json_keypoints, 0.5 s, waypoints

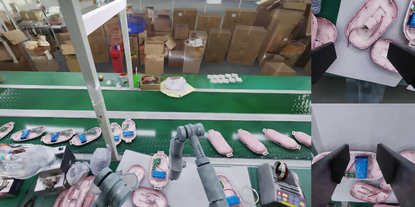R 561 -84 62, -2 5 -100, -100 7 2, 46. L 471 138 101, 25 0 -97, 15 -99 4, 88. Base. Camera 215 -1 808, 76 0 -64, 0 -100 0
{"right": {"points": [563.2, -90.1, 181.4, 593.4, -86.6, 60.8, 528.0, -81.9, 62.4]}, "left": {"points": [440.4, 138.4, 217.0, 478.8, 85.1, 103.1, 463.1, 191.5, 98.9]}, "base": [0.0, 0.0, 0.000]}

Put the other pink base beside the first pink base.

{"right": {"points": [569.2, -26.5, 190.0, 601.9, -29.3, 70.1, 537.3, -21.7, 70.0]}, "base": [-0.1, -0.1, 0.001]}
